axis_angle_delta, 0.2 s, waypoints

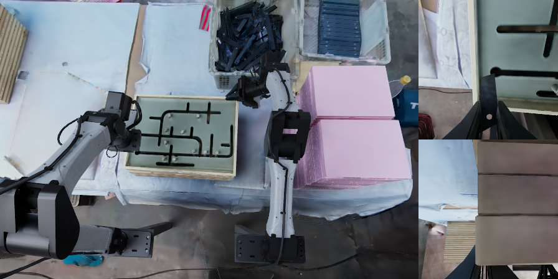R 521 -102 162, 0 76 -64, -100 -1 -1, 6. L 299 230 240, 7 12 -99, 0 -99 -12, 17. Camera 103 -48 1006, 28 2 -96, 4 -100 -1

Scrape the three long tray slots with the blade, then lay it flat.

right position: 0.0 0.0 0.0; gripper: 0.0
left position: 0.1 -0.3 -1.2; rotation: 0.22 0.96 -0.16 3.2; gripper: 0.0
